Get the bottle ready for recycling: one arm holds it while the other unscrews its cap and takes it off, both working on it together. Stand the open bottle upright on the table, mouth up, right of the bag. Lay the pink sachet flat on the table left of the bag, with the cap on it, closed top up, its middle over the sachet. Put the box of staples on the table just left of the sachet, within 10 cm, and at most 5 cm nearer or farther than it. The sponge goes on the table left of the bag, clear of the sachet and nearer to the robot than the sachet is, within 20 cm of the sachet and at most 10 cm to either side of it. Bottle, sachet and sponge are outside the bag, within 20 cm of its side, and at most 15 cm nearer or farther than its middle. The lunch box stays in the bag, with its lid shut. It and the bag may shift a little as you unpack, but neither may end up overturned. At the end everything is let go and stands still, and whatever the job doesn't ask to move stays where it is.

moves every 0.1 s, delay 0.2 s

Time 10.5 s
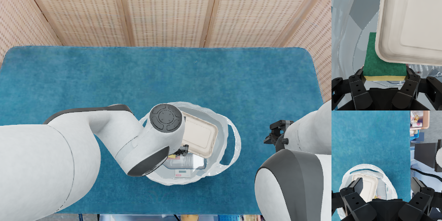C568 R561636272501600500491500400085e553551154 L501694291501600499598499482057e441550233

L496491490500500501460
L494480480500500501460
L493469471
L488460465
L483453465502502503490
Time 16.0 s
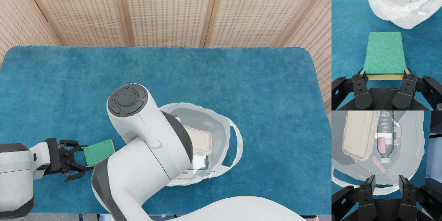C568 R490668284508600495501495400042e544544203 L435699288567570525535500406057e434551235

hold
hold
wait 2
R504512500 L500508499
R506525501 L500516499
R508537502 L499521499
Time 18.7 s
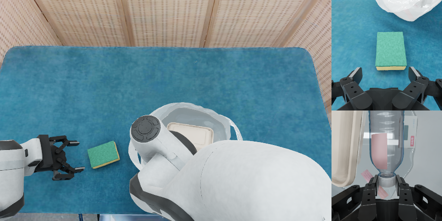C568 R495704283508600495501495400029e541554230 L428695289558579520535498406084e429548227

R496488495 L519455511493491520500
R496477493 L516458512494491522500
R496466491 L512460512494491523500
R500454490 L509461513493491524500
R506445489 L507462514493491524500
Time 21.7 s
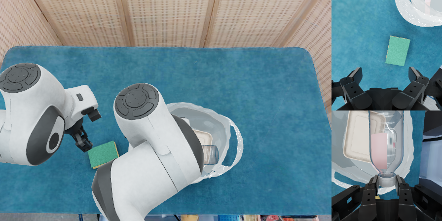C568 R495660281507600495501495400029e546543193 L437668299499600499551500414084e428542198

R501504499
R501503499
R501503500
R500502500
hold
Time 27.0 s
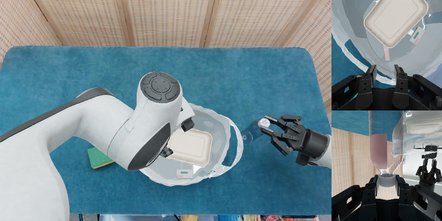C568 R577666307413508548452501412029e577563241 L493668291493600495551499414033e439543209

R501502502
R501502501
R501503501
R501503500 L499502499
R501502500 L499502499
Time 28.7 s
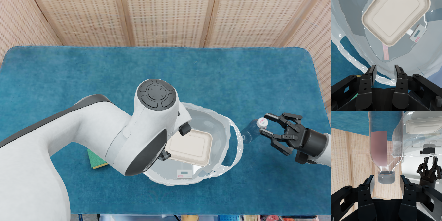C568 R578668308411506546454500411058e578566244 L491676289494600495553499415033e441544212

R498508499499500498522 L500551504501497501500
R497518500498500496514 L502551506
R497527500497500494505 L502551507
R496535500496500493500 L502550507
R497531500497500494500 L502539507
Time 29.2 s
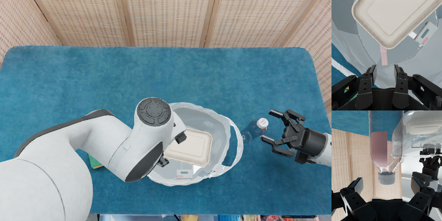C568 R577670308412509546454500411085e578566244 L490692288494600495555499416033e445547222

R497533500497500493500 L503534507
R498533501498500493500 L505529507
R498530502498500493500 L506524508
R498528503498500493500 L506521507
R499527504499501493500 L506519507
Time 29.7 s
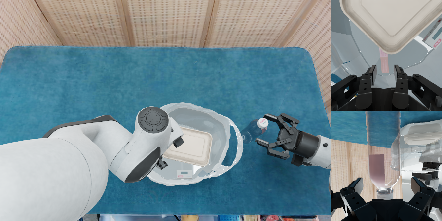C568 R576678307412514545454498411085e578568246 L489701287494600494555499417033e448550230

R499525505499501494500 L505517507
R499524506499501494500 L505516508
R499523506499501495500 L505515508
R500519507500501495500 L505515507
R500516507500501496500 L505515507
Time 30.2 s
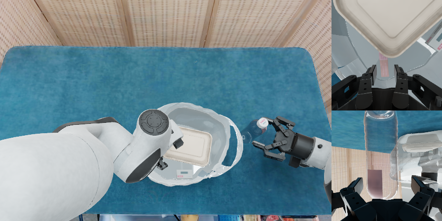C568 R575683307412518545454498411085e577570247 L489704288494600494555499417033e450552233

R501513507500501496500 L505516507
R502512507500501496500 L505516507
R502512507500501496500 L505514507
R501512507500501497500 L505512507
R501510505 L504510507
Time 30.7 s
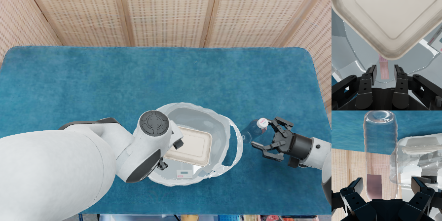C568 R575684308413520545454499411085e577570248 L489707288494600494555499417033e451553235

R500508503 L504509507
R501505501 L504508506
R502501500 L503507504
R502499500 L502504502
R502498499
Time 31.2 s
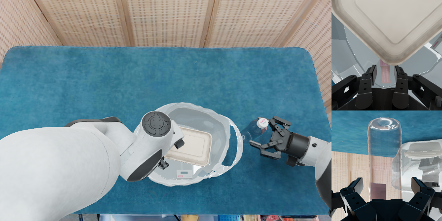C568 R575687309413521545454500411085e576572250 L490709289493600496556500417033e452554236

R501497499
R499498499
R499498500
R498498500
R498498500
R499498499
R499498499
R499498499
R499498499500500500460 L500501500500500500482
R499498499500500500460 L500501500500500500482
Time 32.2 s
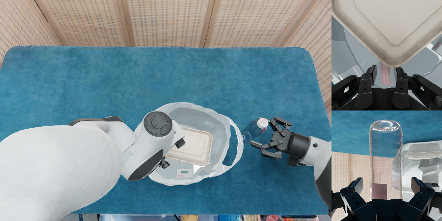C568 R576687309413521545454500411085e576572250 L491709289493600496556500417033e452555237

R499498499500500500460 L499500499500500500485
R499498499500500500460 L498500498499500500494
R499498499500500500460 L498501498
R499498499500500500460 L498500497
R499498499500500500460 L498495498498498502500
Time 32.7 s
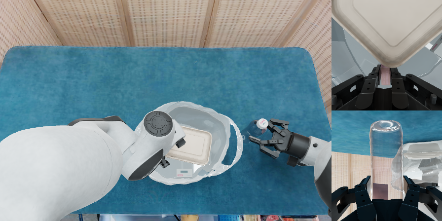C568 R576687309413521545454500411053e576572250 L491708290493600496556501417016e452555237

R499498499500500500460 L498491498497497503500
R499498499500500500460 L496486496492493509500
L493481494488490514500
L494477494486487517500
L495475494485486517500
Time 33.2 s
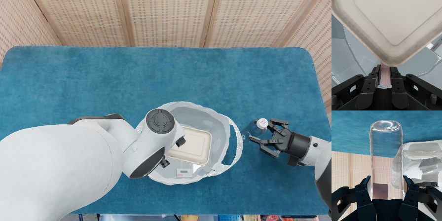C568 R576686309413521545454500411053e576571250 L489707289485598489561500421016e453555237

L496475494483486517500
L496476493482486516500
L498473495484487514500
L501469496485489511500
L504459496491490505500
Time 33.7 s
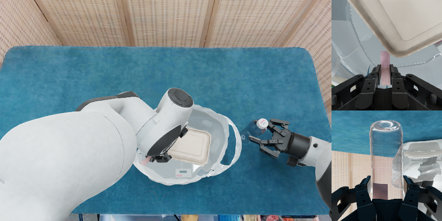C568 R575686309413521545454500411053e576571249 L485700288468589468573501432016e455556238

L505449496497490500500
L505451494500492498500
L503444491505492495500
L502440489507491493500
L501440486509491491500
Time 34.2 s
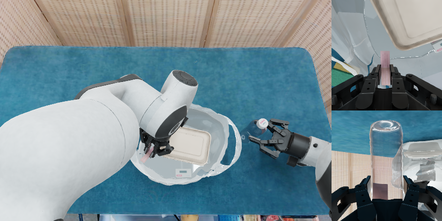C568 R575686309413521545454500411053e576571249 L486691290470588464579502439016e454555237

L499452484507493493500
L498458483507494493500
L499465483506495493500
L500469484506496494500
L501471485505496494500
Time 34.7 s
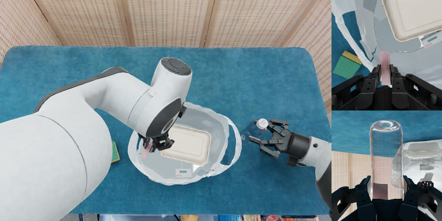C568 R575686308413521545454500411053e576571249 L487677291479593471584502446016e447548226

L501473486505496494500
L501476486504497495500
L500477487504497495500
L501478486503497495500
L501478487503497495500
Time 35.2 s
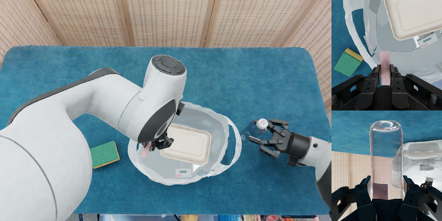C568 R575686309413521545454500411053e576571249 L487671290483595476586502450016e444546220

L501480487503498496500
L501483487502499496500
L501486486501499497500
L500488486501499497500
L500489487500499497500
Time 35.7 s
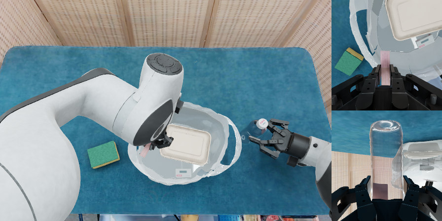C568 R575686309413521545454500411053e576571249 L487669290485596478587502451016e442545217

L501489487500500497500
L500489489
L500490492
L499493496
L499497498
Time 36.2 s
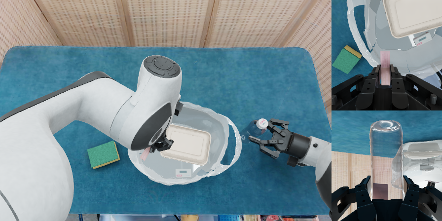C568 R575686309413521545454500411053e576571249 L487667287487597478588501452016e440544214

hold
L500502501
L501502502
L501502502
L501502502
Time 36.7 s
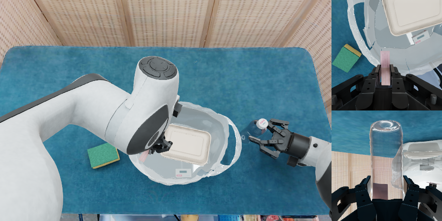C568 R575686309413521545454500411053e576571249 L487666287488597478587500451016e439543212

L501502502
L501502502
L501501502
L501500502
L502500502
L501499502
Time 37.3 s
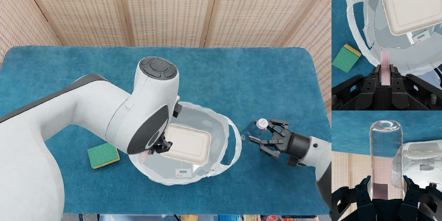C568 R575686309413521545454500411053e576571249 L487666287488597478587500451016e439544212

hold
hold
hold
hold
hold
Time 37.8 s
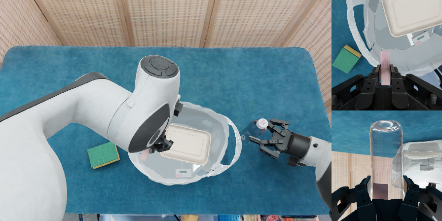C568 R575686309413521545454500411053e576571249 L487666287488597478587500451016e439544213

L488500508501497500500
L478500516502494500500
L468500524503492499500
L462500529504491499500
L460500531505492499500
L461501532505492500500
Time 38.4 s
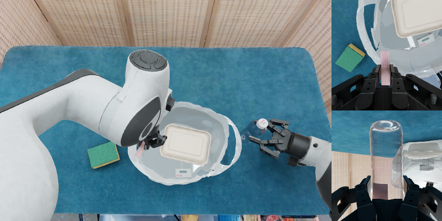C568 R575686309413521545454500411053e576571249 L480666292490597477590499457016e438544214

L463502532506493500500
L463502533506493500500
L463503533506493501500
L463503534506493501500
L464505533506493501500
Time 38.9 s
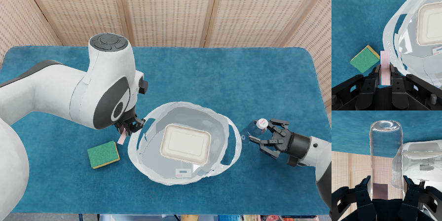C568 R575686309413521545454500411053e576571249 L465665303494598479595499470016e436544216

L465507532506493501500
L467511530506493501500
L469515528506493501500
L473520525505494501500
L477524523505494501500
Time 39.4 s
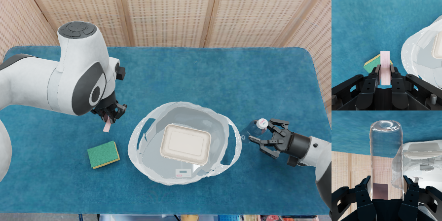C568 R575686309413521545454500411053e576571249 L453667312497598483598500479016e435545220

L481529520505494501500
L485532518505494500500
L489537515504494500500
L492541512504493499500
L494545510504493499500
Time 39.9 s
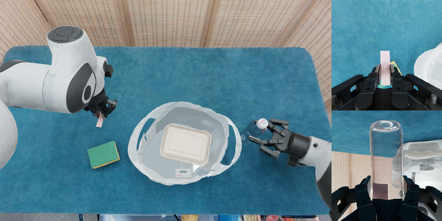C568 R575686309413521545454500411053e576571249 L446676318497599486599501487016e437548228

L495548508505493499500
L495550506505493500500
L495550504505493500500
L495548504504494500500
L496546504504494500500
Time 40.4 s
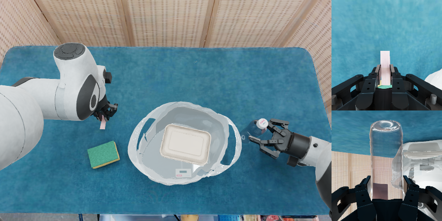C568 R575686309413521545454500411053e576571249 L444694320499599488600500496016e440553239

L497535504504496500500e500515523
L499526504504498500500e497511517
L500518504504499499500
L501513505503499499500
L501508504503499500500
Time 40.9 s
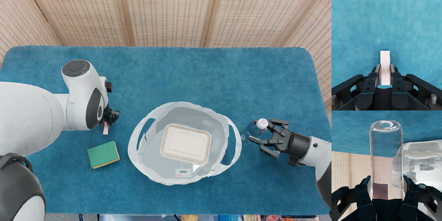C568 R575686309413521545454500411053e576571249 L443706320500599489600500500016e442558246

L502504505503499500500
L503502505503500500518
L503501505503500500518
L503501504503499500515
L502501504503499500507
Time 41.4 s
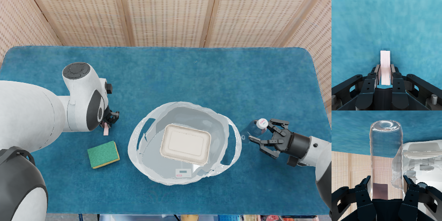C568 R575686309413521545454500411053e576571249 L443707320500599489600500500027e441559248

L502488503
L500475501
L502454497501500500534
L504435493501500500534
L505421487499500500532
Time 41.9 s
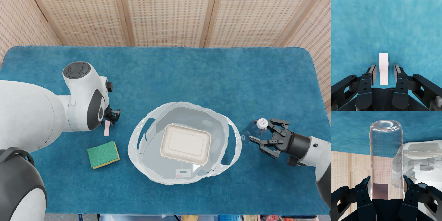C568 R575686309413521545454500411053e576571249 L444705322500600492600500501036e440557244

L506414482499500500524
L510419476499500501516
L515428472499500501507
L523445467
L529459464497500501500
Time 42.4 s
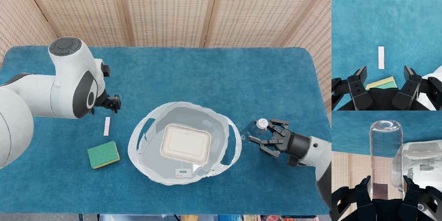C568 R575686309413521545454500411053e576571249 L448676322501600494600499500068e437548229

L524474468497500501500
L527485468496500501500
L530491468497500501500
L529493469497500501500
L534494468497500501500
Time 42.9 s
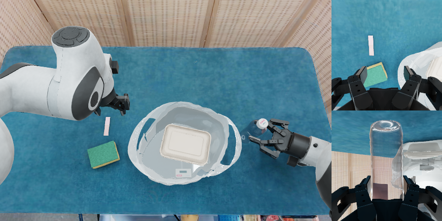C568 R575686309413521545454500411053e576571249 L460668314501600492600499500067e436545219

L536493467497500501500
L535493468497500501500
L536494467496500500500
L537494466496500500500
L535494468496500500500
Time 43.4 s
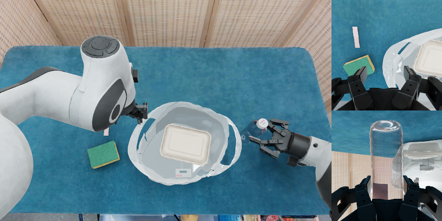C568 R575686309413521545454500411053e576571249 L474668307500599490600500499067e438544217

L536494467497500500500
L537494467497499500500
L535494468497499500500
L536494468496499500500
L536495468496499500500
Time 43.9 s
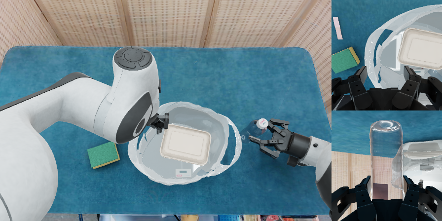C568 R575686309413521545454500411053e576571249 L489668298500599488600500498067e440544215

L534495470496499500500
L536497471497499500500
L536498472
L534499475
L525500482
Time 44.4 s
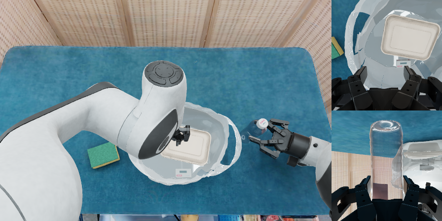C568 R575686309413521545454500411053e576571249 L502668290500599487600500498067e442544214

L521501485
L518502488
L518502488
L517502489
L516502490
